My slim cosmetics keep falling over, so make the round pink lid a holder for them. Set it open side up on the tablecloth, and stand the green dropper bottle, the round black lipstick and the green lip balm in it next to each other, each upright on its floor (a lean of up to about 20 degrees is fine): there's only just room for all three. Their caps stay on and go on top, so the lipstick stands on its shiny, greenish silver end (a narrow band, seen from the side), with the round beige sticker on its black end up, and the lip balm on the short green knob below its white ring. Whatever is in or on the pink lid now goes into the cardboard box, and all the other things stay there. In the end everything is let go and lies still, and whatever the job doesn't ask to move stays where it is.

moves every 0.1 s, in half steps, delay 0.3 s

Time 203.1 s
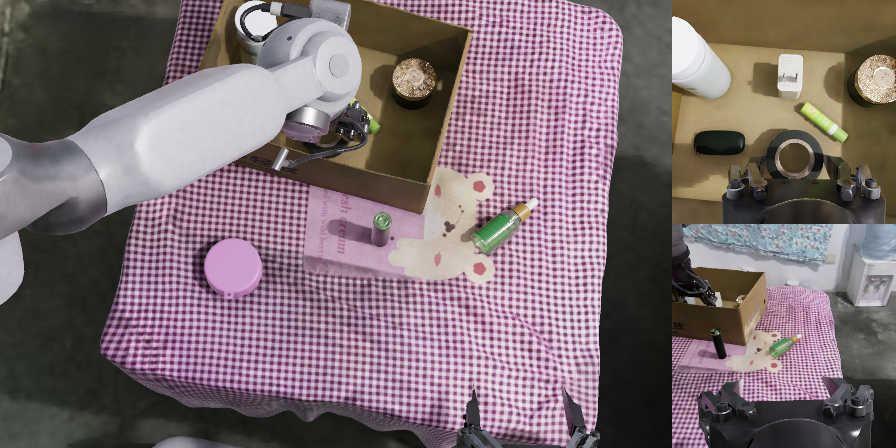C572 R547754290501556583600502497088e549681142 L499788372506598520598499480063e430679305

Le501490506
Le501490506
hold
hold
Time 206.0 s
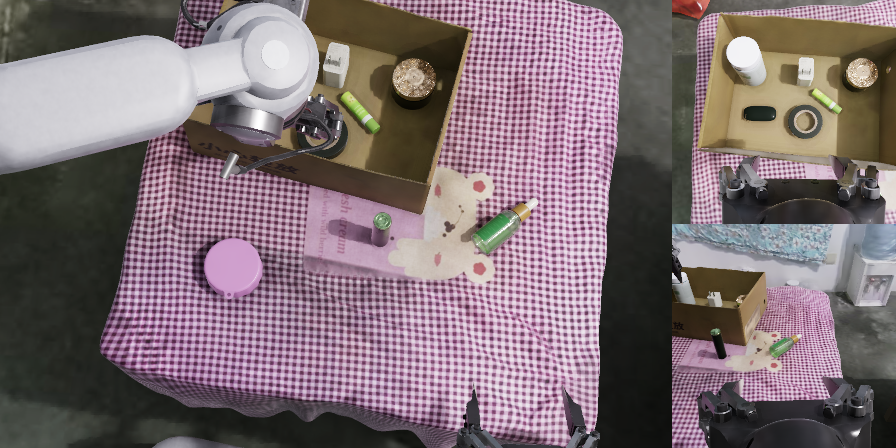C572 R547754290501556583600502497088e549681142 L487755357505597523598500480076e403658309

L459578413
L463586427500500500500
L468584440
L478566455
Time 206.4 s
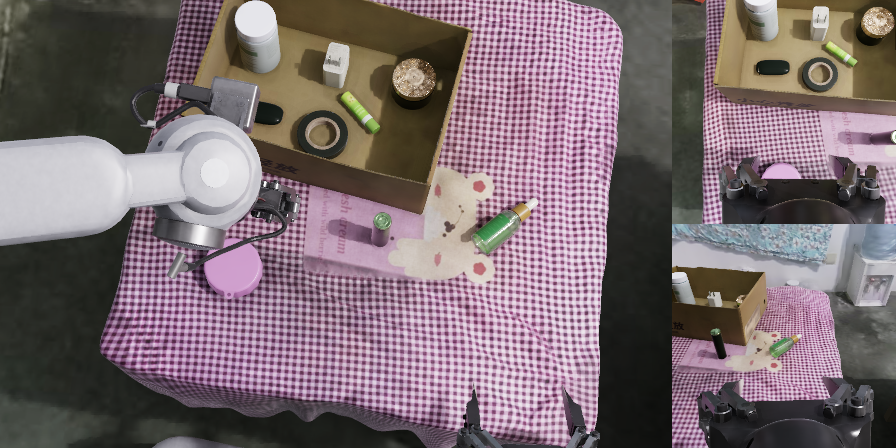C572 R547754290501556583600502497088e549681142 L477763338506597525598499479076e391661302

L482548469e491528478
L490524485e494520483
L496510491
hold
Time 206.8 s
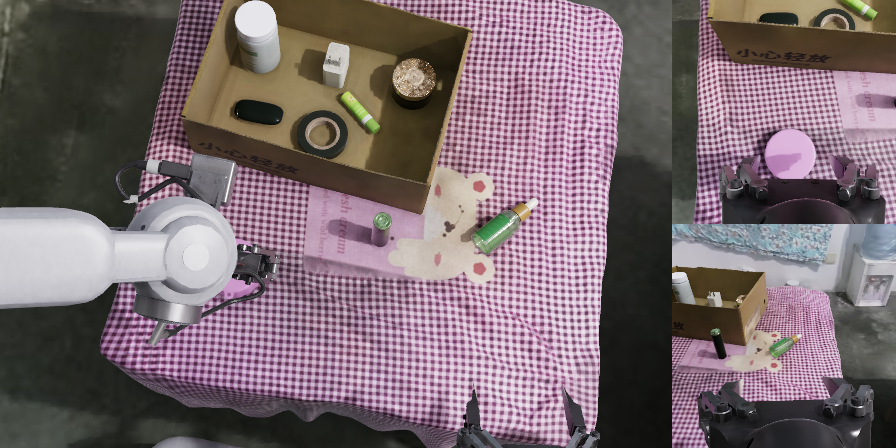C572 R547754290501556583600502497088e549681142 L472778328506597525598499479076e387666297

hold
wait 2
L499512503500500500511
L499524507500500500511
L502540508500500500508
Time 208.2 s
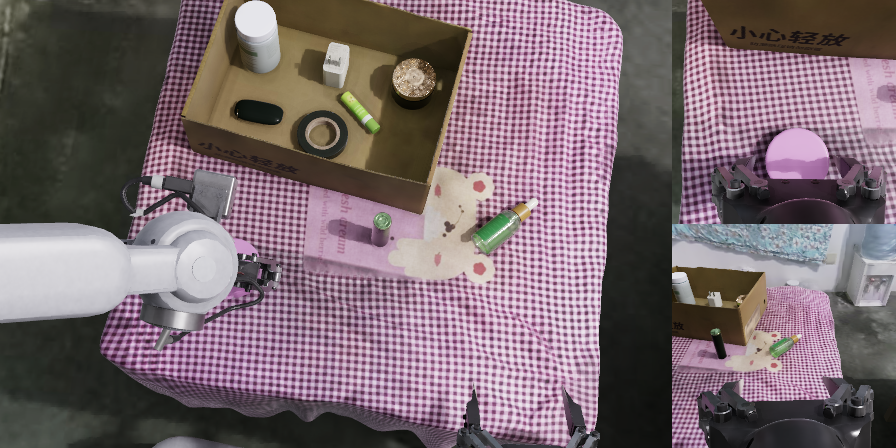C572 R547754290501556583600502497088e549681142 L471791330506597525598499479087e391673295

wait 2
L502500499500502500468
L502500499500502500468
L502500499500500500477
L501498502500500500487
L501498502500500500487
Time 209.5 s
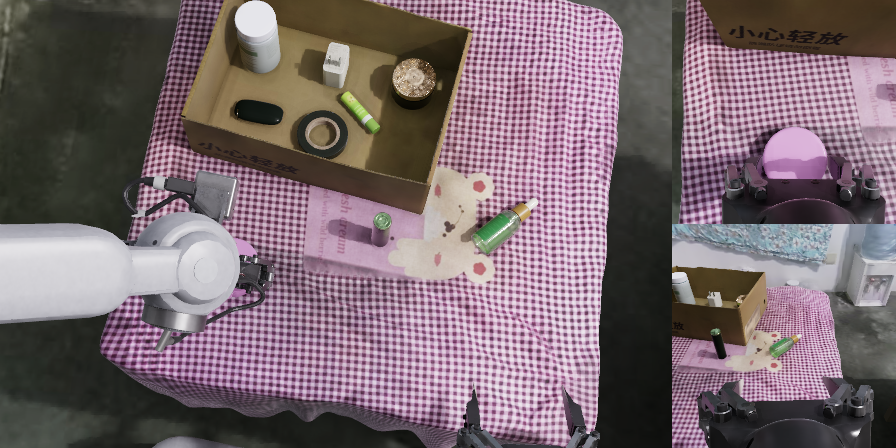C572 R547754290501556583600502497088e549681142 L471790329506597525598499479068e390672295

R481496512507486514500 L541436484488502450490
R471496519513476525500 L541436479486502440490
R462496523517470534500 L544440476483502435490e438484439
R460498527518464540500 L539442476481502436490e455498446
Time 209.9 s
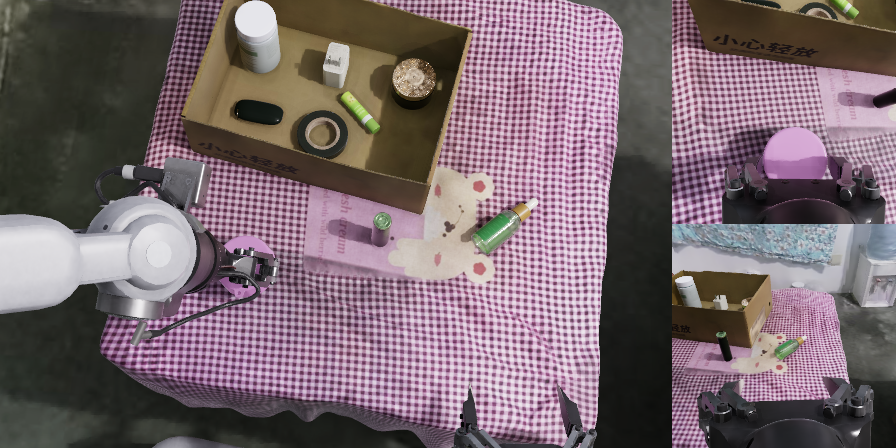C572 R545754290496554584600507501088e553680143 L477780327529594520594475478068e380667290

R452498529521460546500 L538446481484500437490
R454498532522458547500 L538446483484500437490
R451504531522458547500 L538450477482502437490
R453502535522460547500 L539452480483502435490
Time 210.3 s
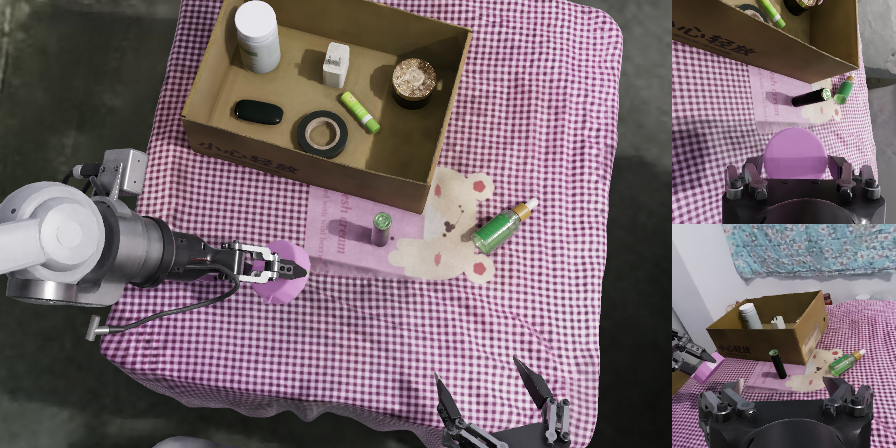C572 R534751295461536585590533528088e564684151 L489766322571570508570431481068e370664281

R453506535520460548500 L543452478483502435490
R458506532519464542500 L538462481485502443490
R464506531516468537500 L533466486486502451490
R472506525512476528500 L524478490489502465490
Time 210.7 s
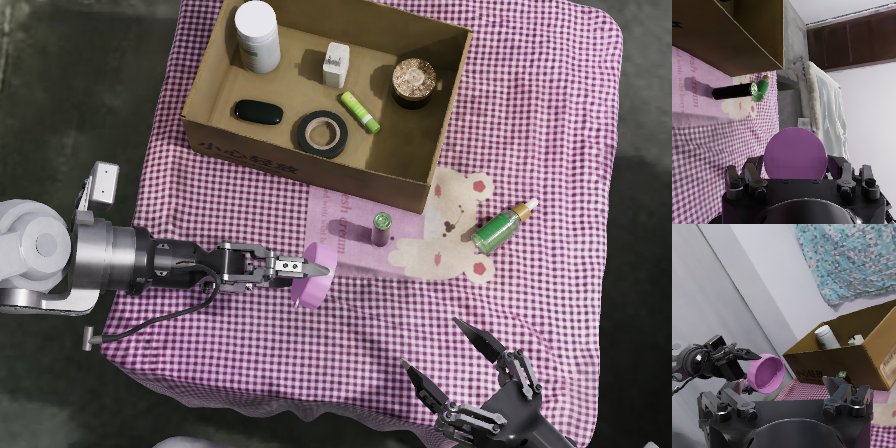C572 R522748301428501570560553560088e571698172 L499752317596527499527404490068e372670278

R482508522507484519500 L517486494492500475490
R494508510503492510500e504506547 L508494498496500488490
R500506504e511498517
R502506499
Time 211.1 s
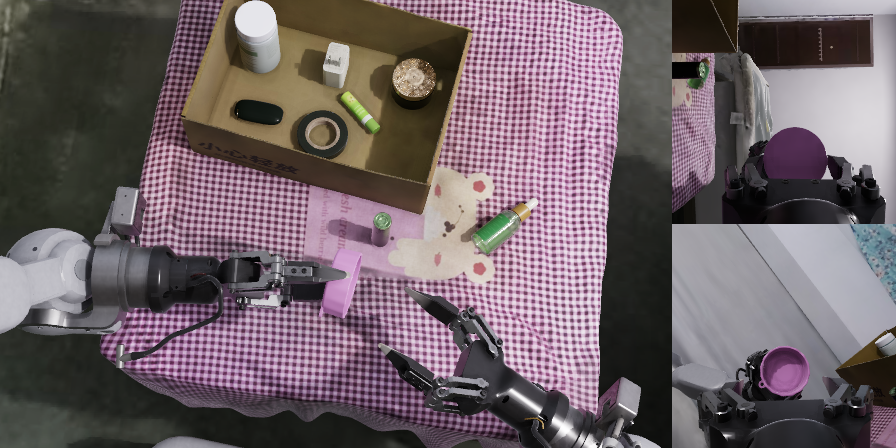C572 R514747306418475551530556577088e567709196 L505744313600494497494400499068e381682279

hold
hold
hold
hold
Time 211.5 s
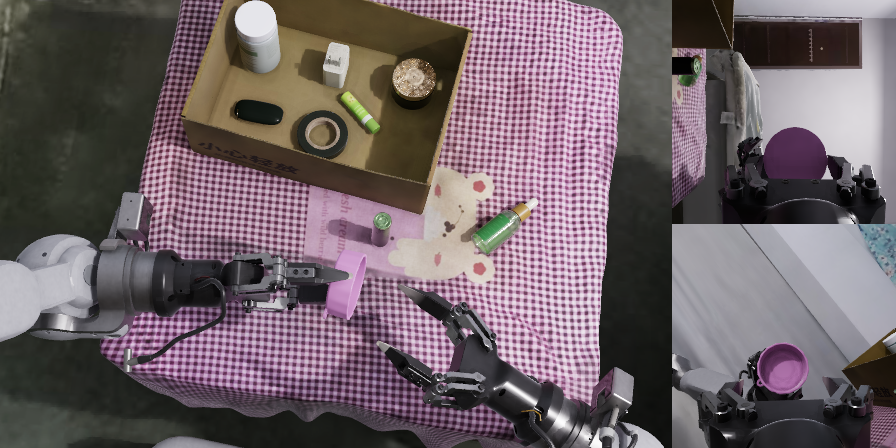C572 R514747307417472549527556578088e567710201 L506744313600491496491400500068e383684279

R494498505
R485496510
R470490515
R459486521e504500509
R457484522e508498512
R461484520
R472488516
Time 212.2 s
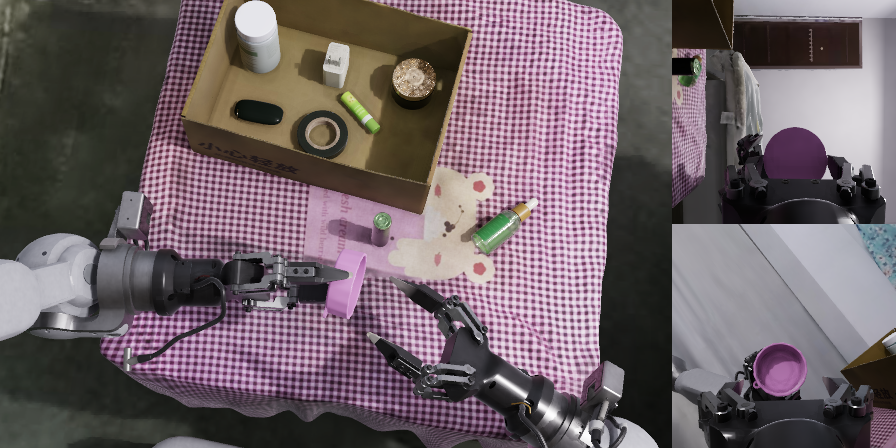C572 R511747309418473550528557577088e567710202 L506744313600491496491400500068e383684279

R479490511
R488494504
R494496501
R496498500
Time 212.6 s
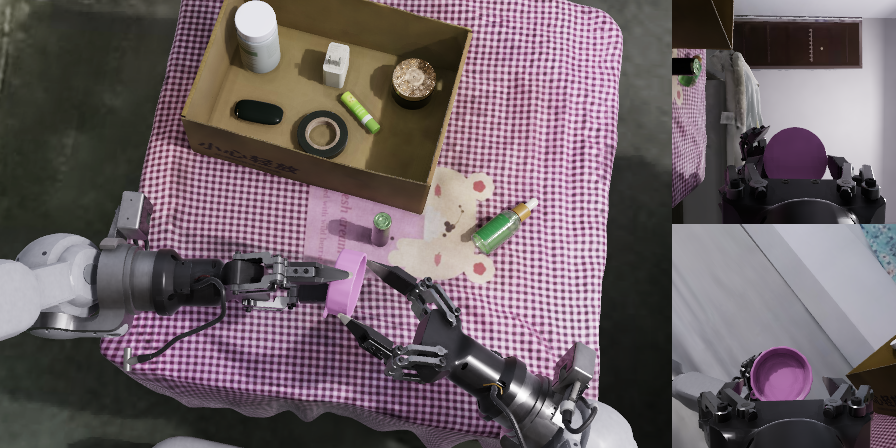C572 R504745313418472550528557578088e567710204 L506744313600491496491400500068e383684279

R496500500
R496500500
Re509496500
Re508496498
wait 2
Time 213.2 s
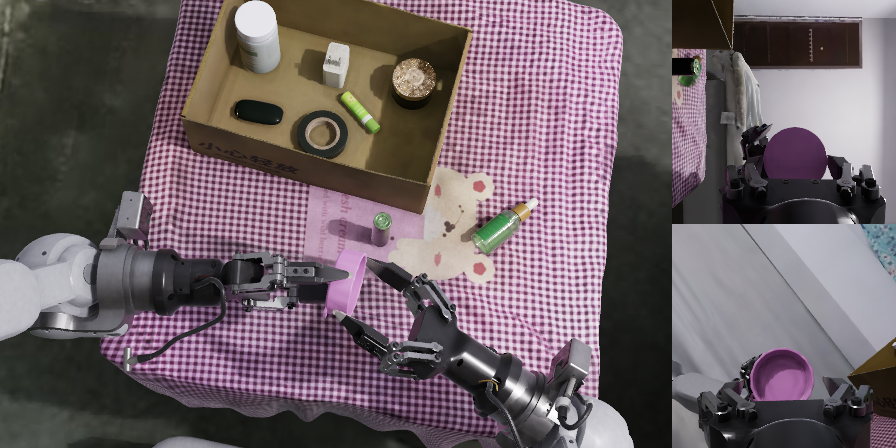C572 R503744314418472549527556578088e567711205 L506744313600491496491400500068e383684279

hold
R500500500498502501467
R500500500498502501467
R498498496500500500477
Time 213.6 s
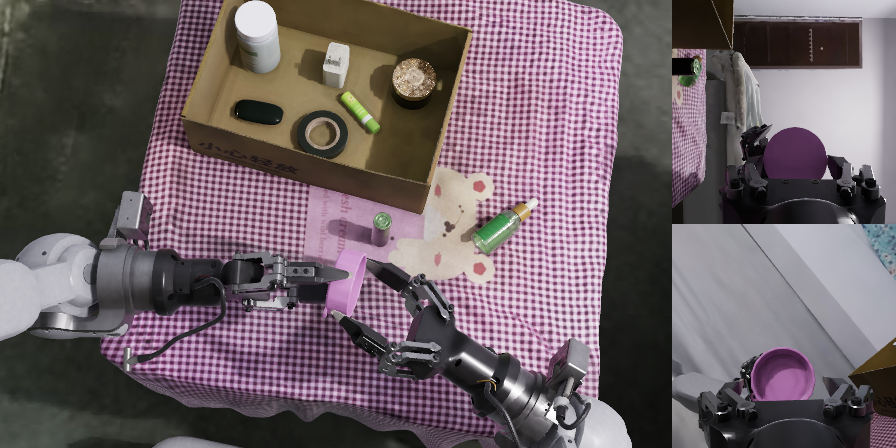C572 R502744314418472549527556578088e567710205 L506744313600491496491400500068e383684279

R499498498500500500488
R499500498500500500488
R499500498500500500488
hold
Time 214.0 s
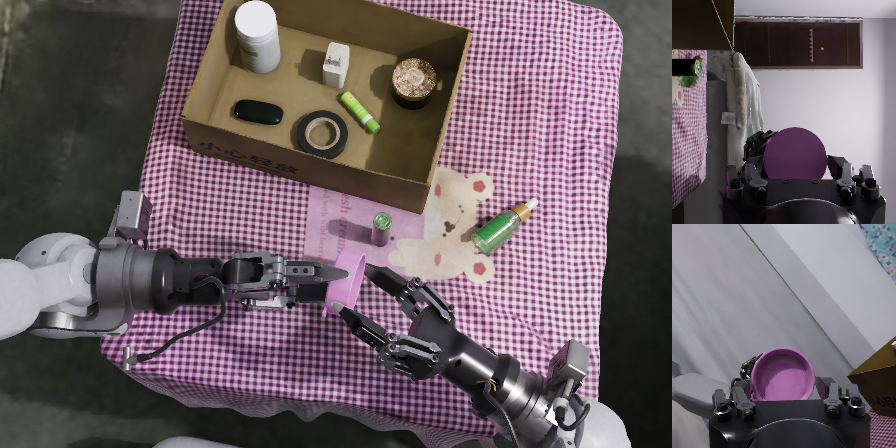C572 R503744314418472550528557577068e567710204 L506744313600491497491400500068e383684279

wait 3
L500500500499500498520
L500500500499500498520
L500502500500500500516
L500502500500500500505
hold
hold
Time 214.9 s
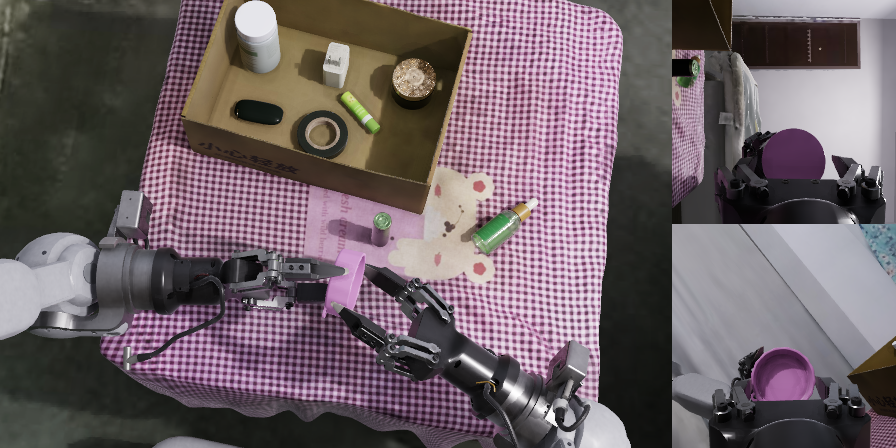C572 R502744314418472550528557577068e567710204 L506744313599490497490400500085e383684279

hold
L490504498
L479504499
L461508502
L447510502
R493500508495496494490e526490507 L432514498503496510500
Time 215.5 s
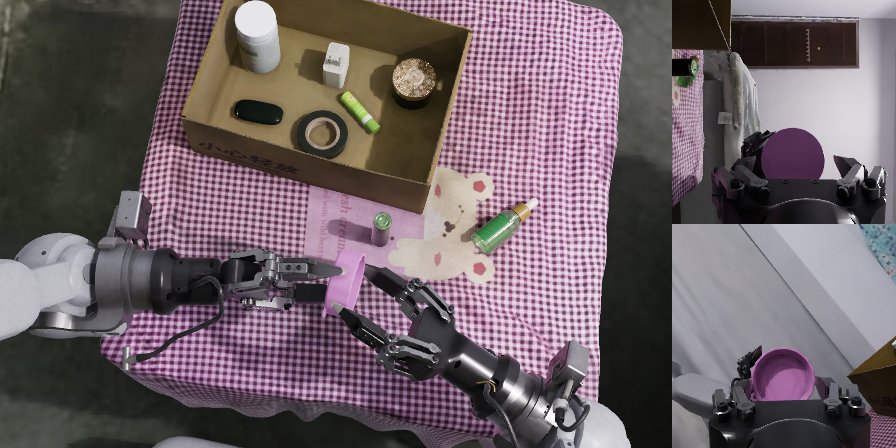C572 R502744314418472550528557577068e568710204 L505744313599490496490401500087e383683278

R483502515488492486490e540484509 L423514494506492517500
R473496527482484478490 L417512486509486527500
R462498532478480469490 L420510480512482532500
R462506535477480458490 L419504472516476541500
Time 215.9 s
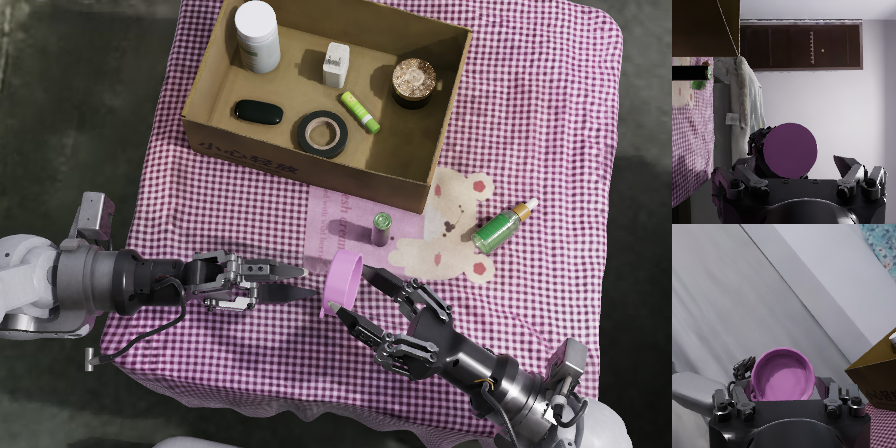C572 R502746315416477550529559576068e570709205 L494746313600494498494400498087e377679276

R462518530478478451490 L419504469518472549500
R471534523484480445490 L422500461518472549500
R480546519489482443490 L426500459517474547500
R486558512493484441490 L436502456514478542500
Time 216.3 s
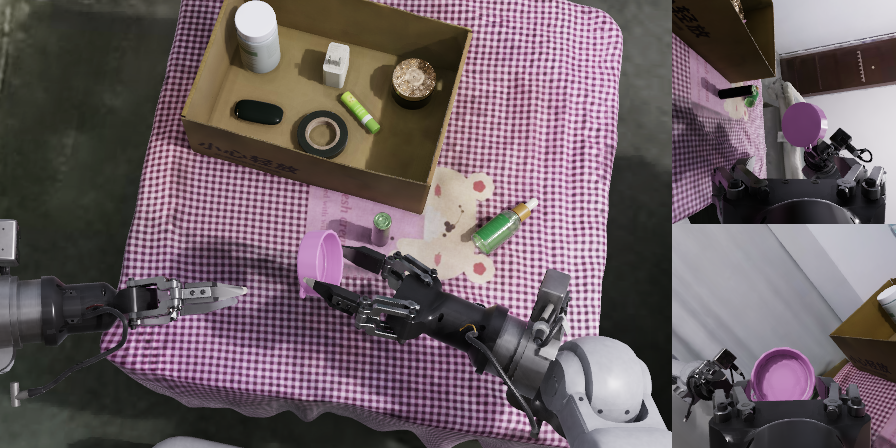C572 R495750321409510540536564568068e580704210 L475750311596523515525404488087e361662266

R487562511498486438490 L445500463513480536500
R488564508503486438490 L463500471509486527500
R484562508506486441490 L473500478505490520500
R487562509509488442490e536428630 L487500488503494510500
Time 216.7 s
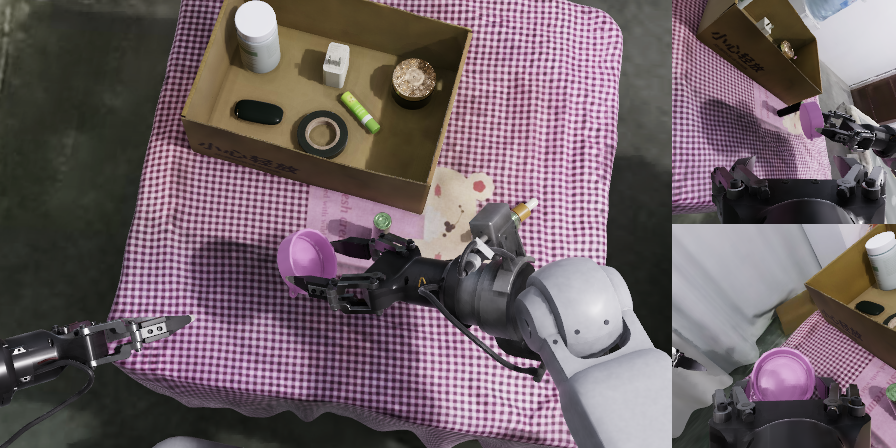C572 R493763324419552527555550567068e585700222 L459752305578550538559421483087e351642256

R487564506510488444490e536394670 L497500490
R504566503510488448490e504412646
R506560504508488458490
R504546503504494476490
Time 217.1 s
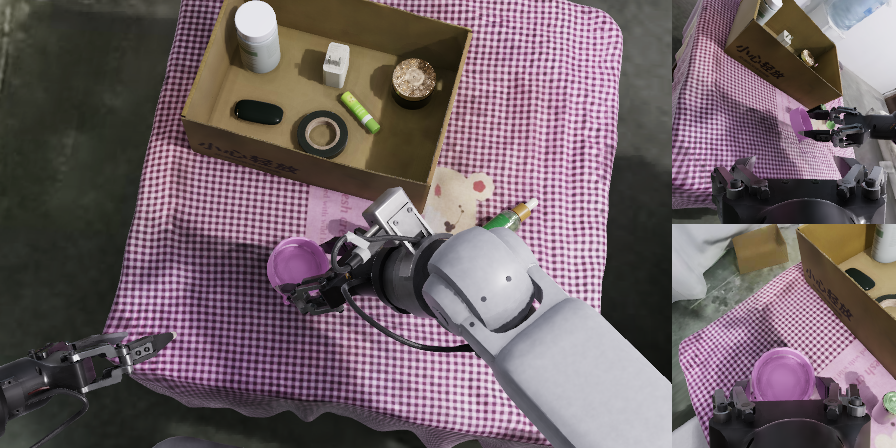C572 R489777326446580524565522573068e586694240 L455752302569557545569429484087e350637253

R504534504503498487490
R506526504e490482530
R503518501e495474534
R507508505
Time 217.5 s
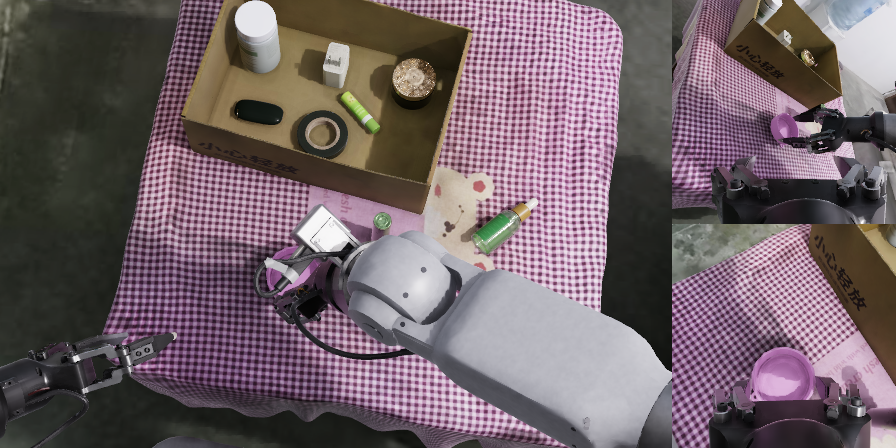C572 R489788326465590526563502577068e584683260 L455752302569557545569429484087e350637253

R508506503
R507506501
R507506501
R507506501
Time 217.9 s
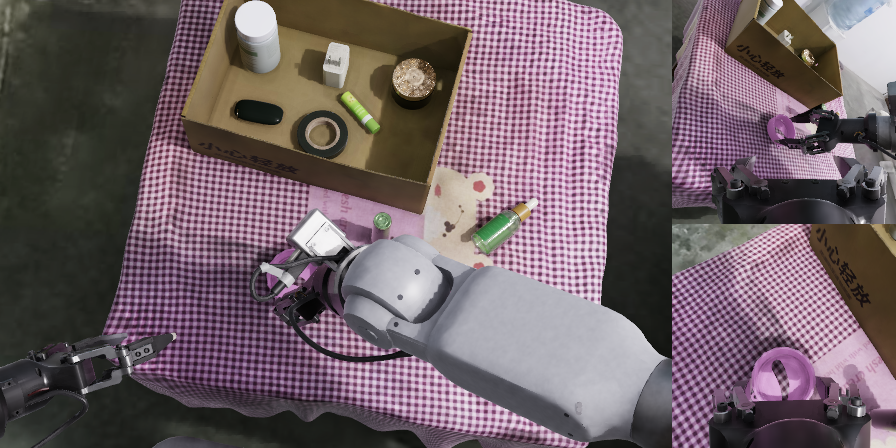C572 R489790326466590526563501578068e583681264 L455752302569557545569429484087e350637253

R507506501
R507506501
R507506501
R507506501499500498520
R507506501499500498520
R505504502500500500515
hold
R504502503
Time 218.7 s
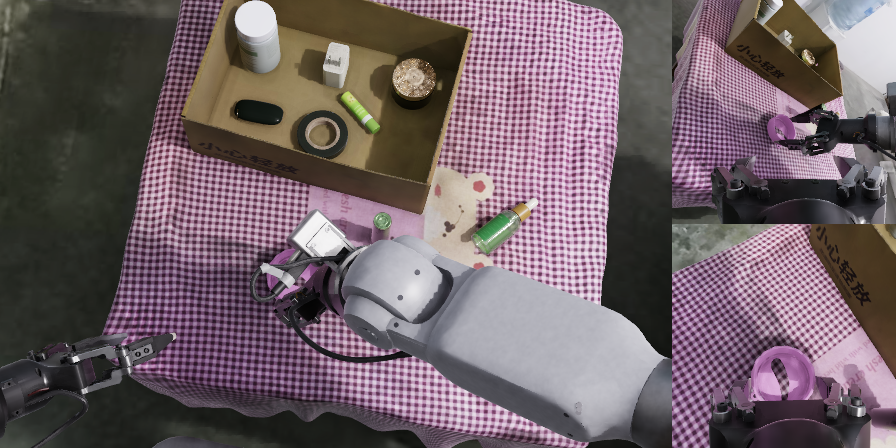C572 R489790326466591526563501578077e583681264 L455752302569557545569429484087e350637253

R504502503
R504502503
R508488498
R513476494
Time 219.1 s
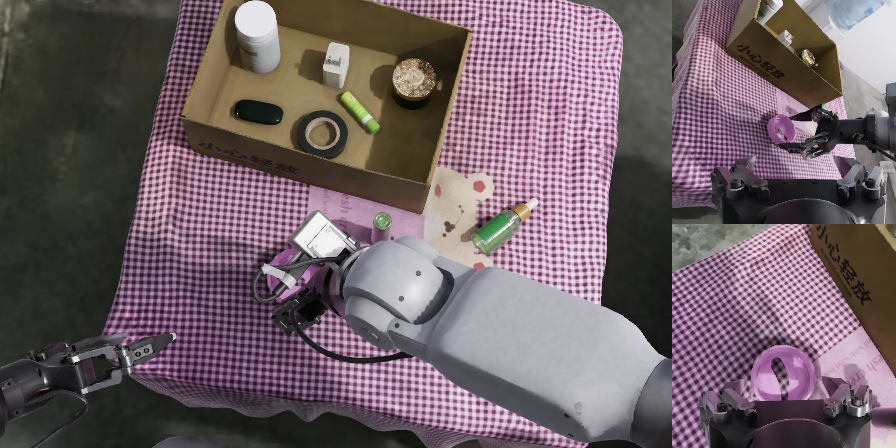C572 R489791326466590526563501578086e584680264 L455752302569557545569429484087e350637253

R517454489e530458510
R516440487e536446513
R515446490
R510462488
R503480492
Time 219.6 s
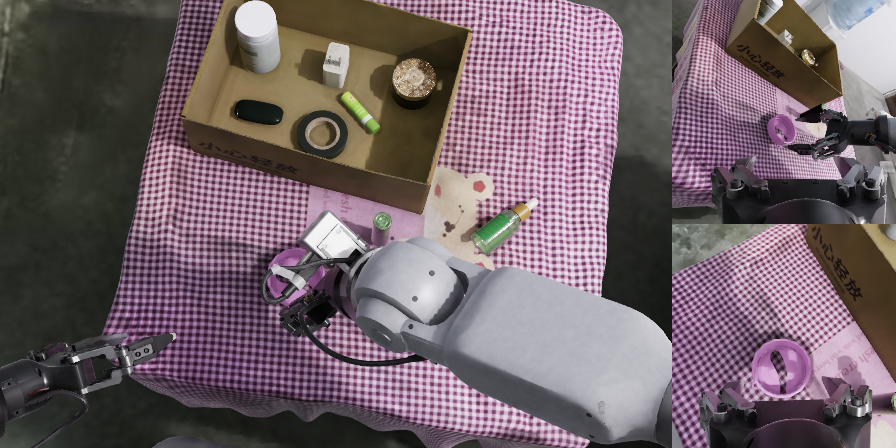C572 R493785324467591526564501577086e587676264 L455752302569557545569429484087e350637253

R500490500e502482513
Re498484514
hold
hold
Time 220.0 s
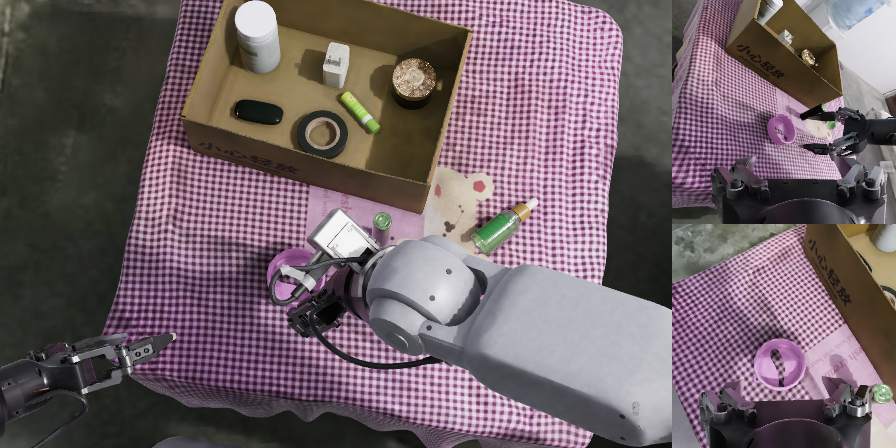C572 R494779322466590526563501578086e592672263 L455752302569557545569429484087e350637253

R496498502
R496498502
hold
R509492504500510500462
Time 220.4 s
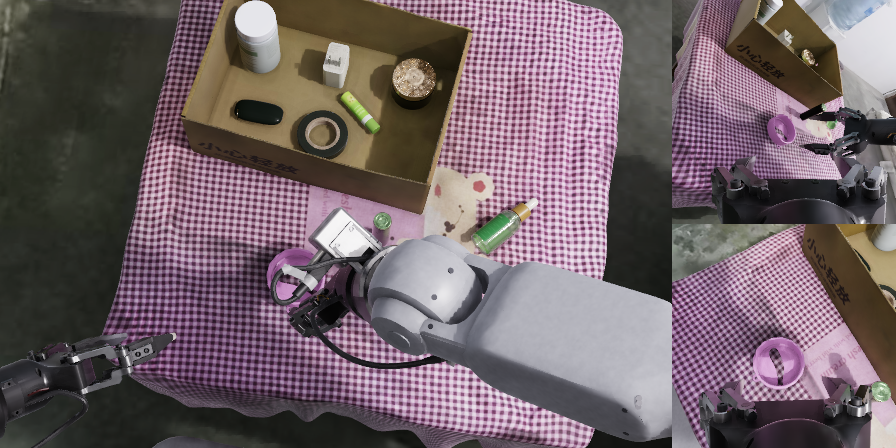C572 R495779322467591526563501578086e592670265 L455752302569557545569429484087e350637253

R520486508500520500462
R533478508499532503473e520492486
R541472511497542504491e521488485
R555460520498552501500
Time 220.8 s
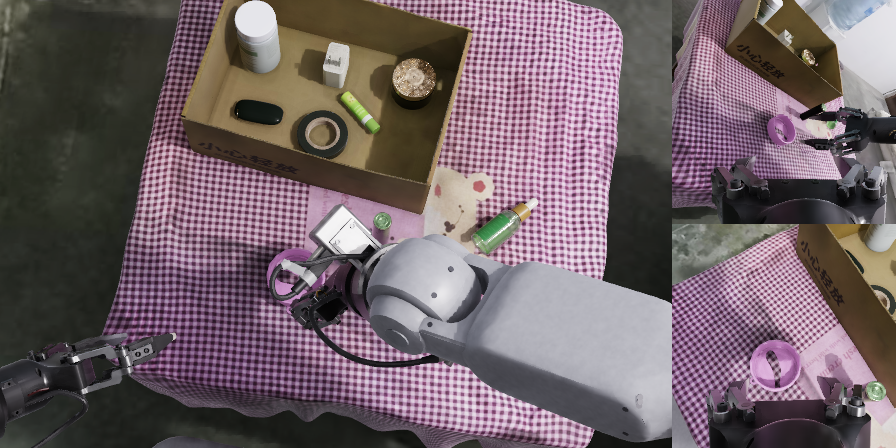C572 R496777324468590528567501574066e592670264 L455752302569557545569429484087e350637253

R561456523496560502500
R564466520493562504500
R568472524491562504500e510492493
R573482526487562504500e506488504
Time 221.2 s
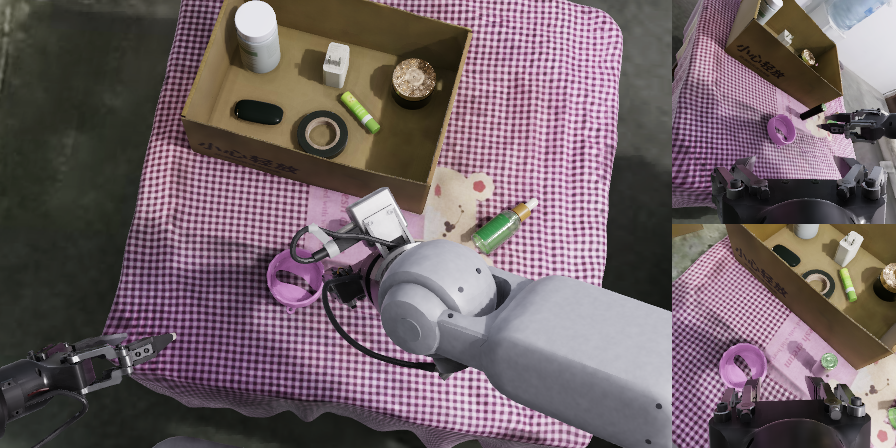C572 R507771327479591536588502547049e596669260 L455752302569557545569429485087e350637253

R581488531486562503500
R584498534481562503500
R581508528478560505500
R581518531475558508500
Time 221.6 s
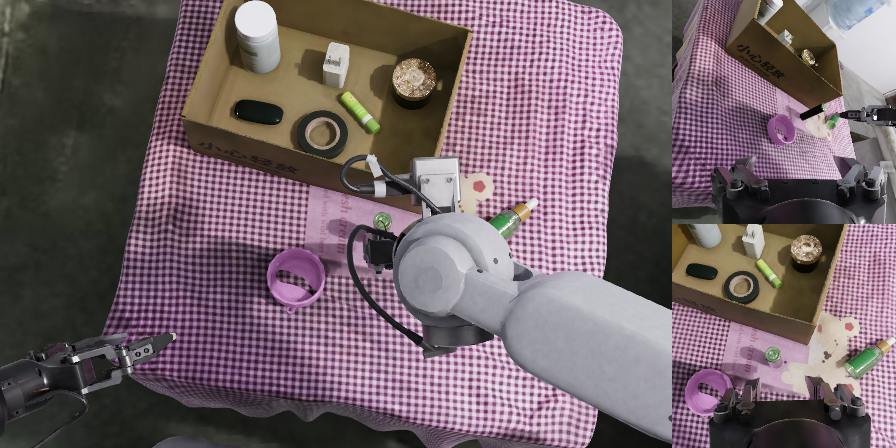C572 R521766332493593535600507502049e598670258 L455752302569557545569429485087e350637253

R580526529471558510500
R581538531468556512500
R576544531467554514500
R572542527469546513500
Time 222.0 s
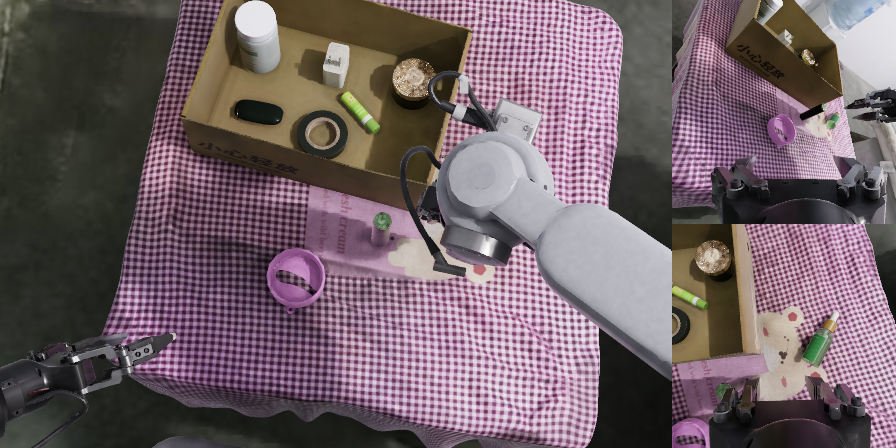C572 R536768336499598518591508459049e595671259 L455752302569557545569429485087e350637253

R563538522473540513500
R548530516479530511500
R541522511484522508500e462520519
R521510507493510504500e477516507
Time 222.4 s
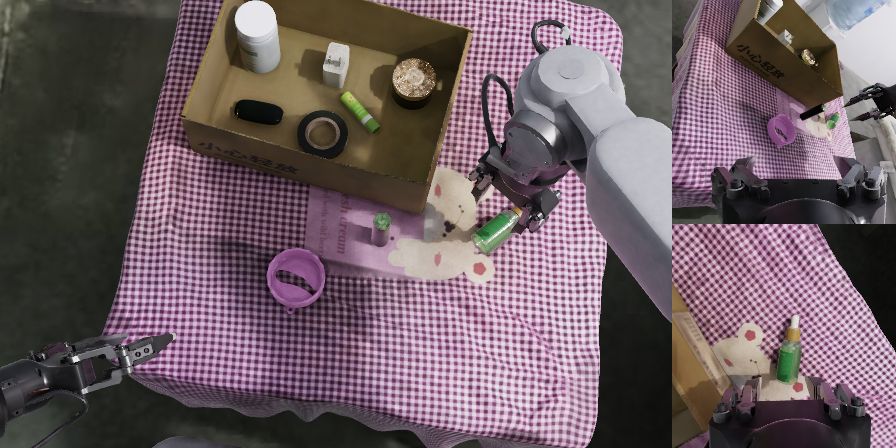C572 R548776341491599496570504429049e589673265 L455752302569557545569429485087e350637253

R509508500
R501506497
hold
hold
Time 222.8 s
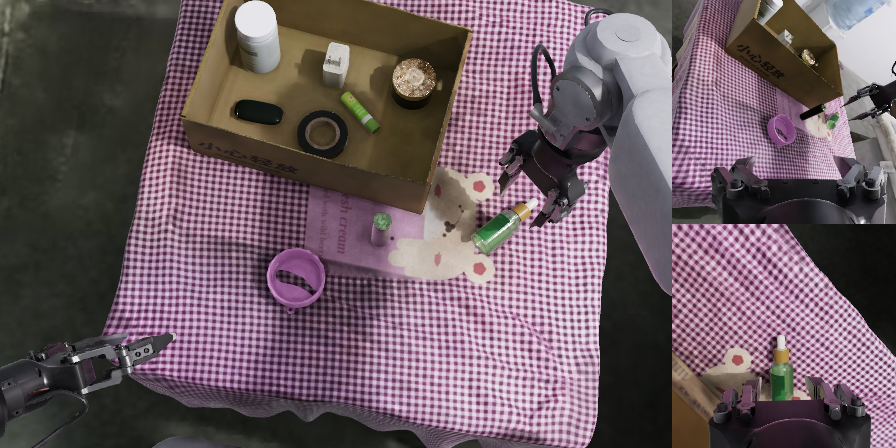C572 R554779343485598489561501421049e583675269 L455752302569557545569429485087e350637253

hold
R498514496
R496524496
R492540493
R492548493
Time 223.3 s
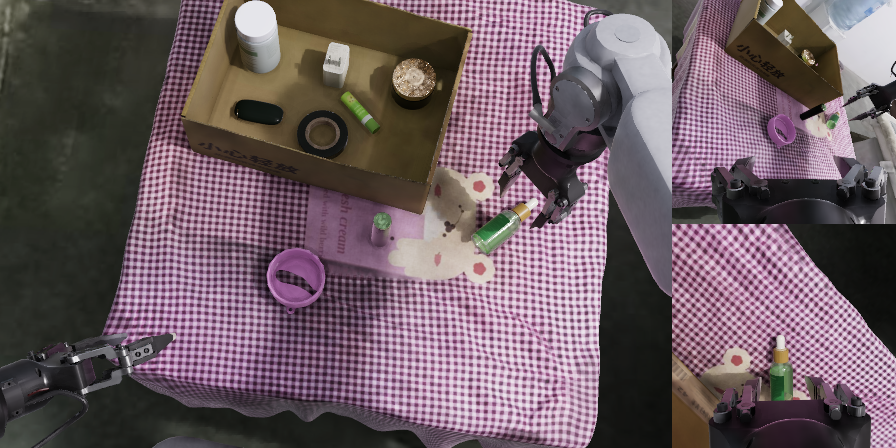C572 R554780343485598489561500421049e582676269 L455752302569557545569429485087e350637253

R493542490e474526497
R498530492e480522496
R498514496
hold
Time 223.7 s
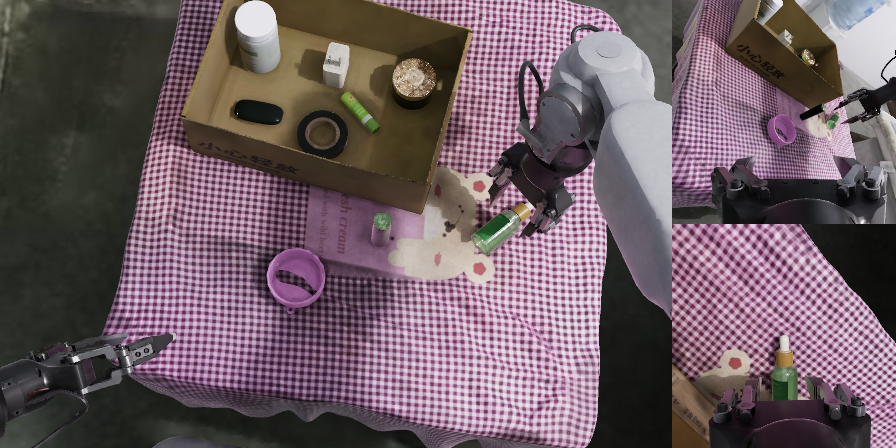C572 R552787343485598489561501421049e579678269 L455752302569557545569429485087e350637253

hold
hold
hold
R498500501500498500470
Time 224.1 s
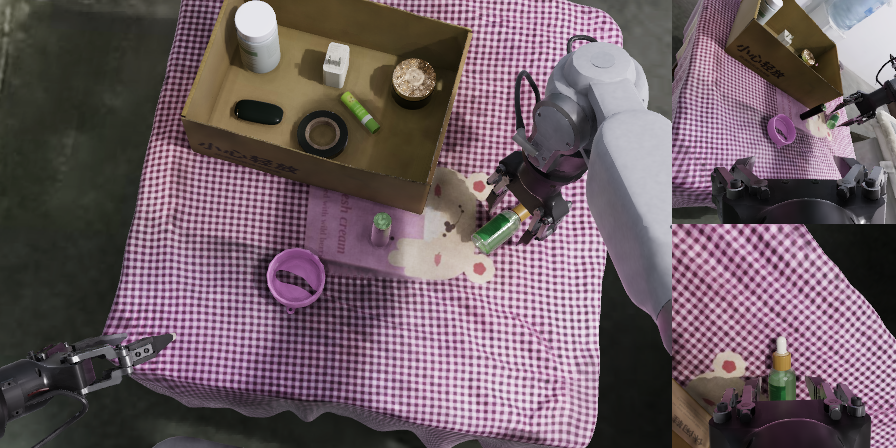C572 R552790342485598489561500421049e577681269 L455752302569557545569429485087e350637253

R498500501500498500470
R500500500500500500479
R503498501500500500489
R503498501500500500489
R502500499500500500489
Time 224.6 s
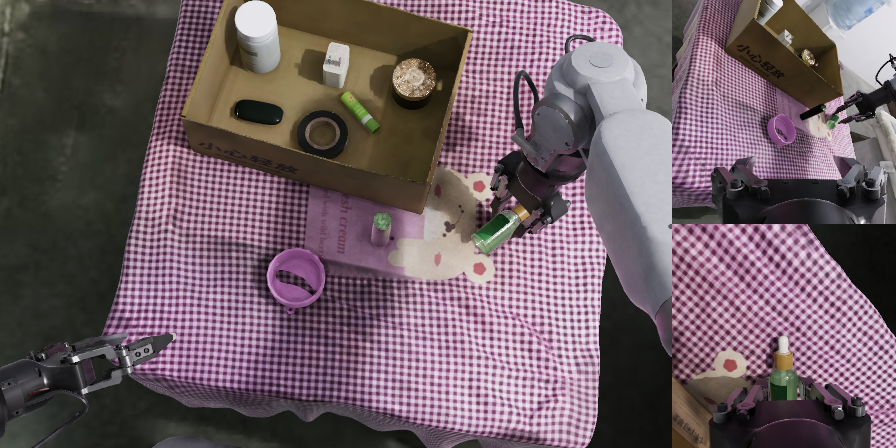C572 R552790342485598489562500421030e577681269 L455752302569557545569429485087e350637253

R500490500
R500478500503500501490
R491462500512492501490
R481450498518486500490
R462438495530476501490
R450430494540468500490
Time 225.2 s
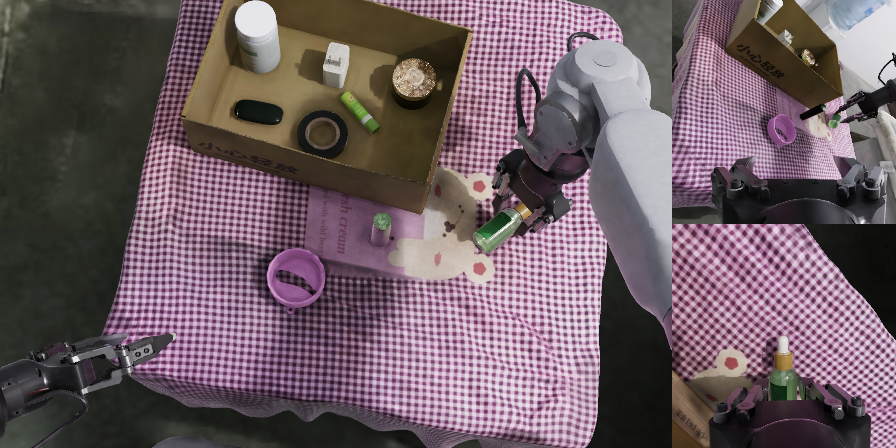C572 R552789342485598489562501421030e578680268 L455752302569557545569429485087e350637253

R440426488547460501490
R429424484552456501490
R428430480554456500490
R424438478552456501490
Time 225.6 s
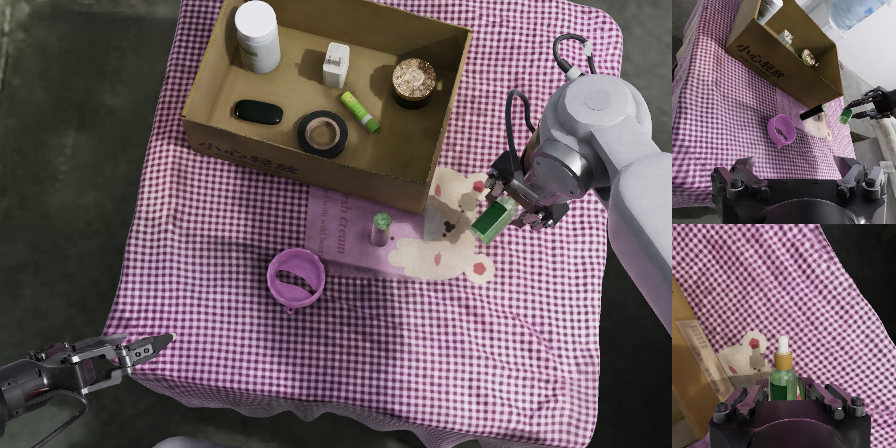C572 R547775342487598512575518436030e594678255 L455752302569557545569429485087e350637253

R418454474552456501490
R415464473551456499490
R410484467549456500490
R410492472552458501490e500520455
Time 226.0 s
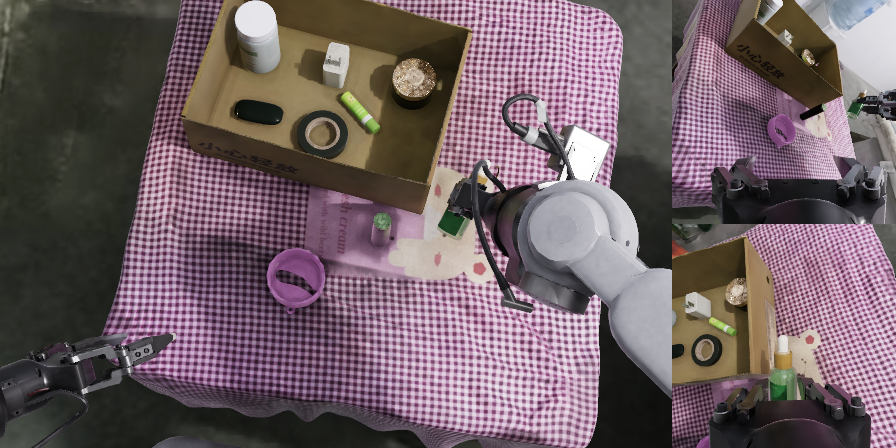C572 R535762341479587545590535474030e605674240 L455752302569557545569429485087e350637253

R412510468551460499490e491530464
R412518468549460500490
R419530473548460498490
R428540478550462497490
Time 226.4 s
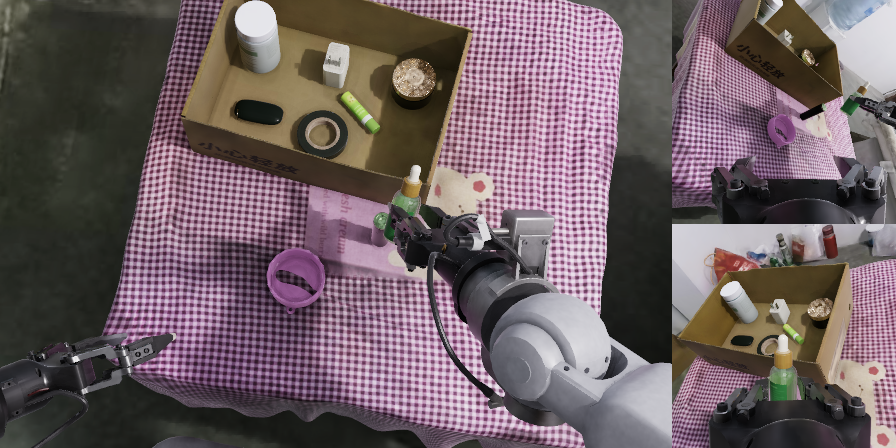C572 R516757338462564567592535519030e606676231 L455752302569557545569429485087e350637253

R436552479548464498490
R444562481544464498490
R461560488534472496490e443554511
R474556493527482495490e445550505
